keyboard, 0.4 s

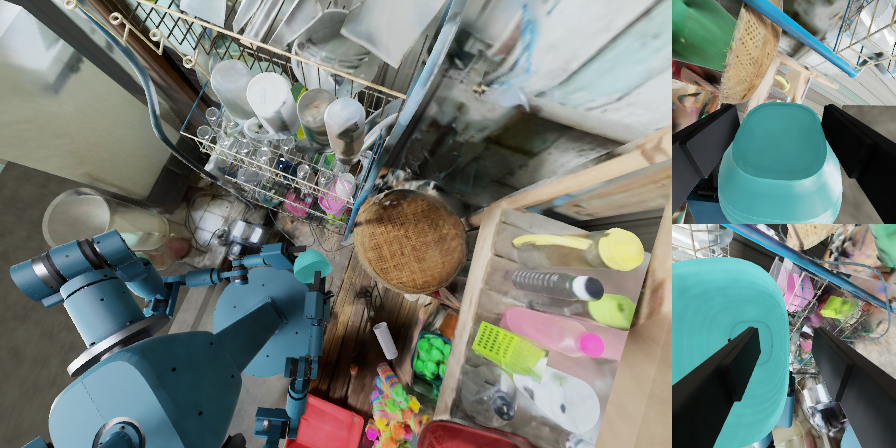R -63 889 -64, 3 32 95, 30 90 -32, 42. L -115 879 21, 96 -25 11, -27 -85 45, 68. Camera 1256, 0 99 15, 100 0 0

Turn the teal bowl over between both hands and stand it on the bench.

R> d1 r1 x7 L> x13
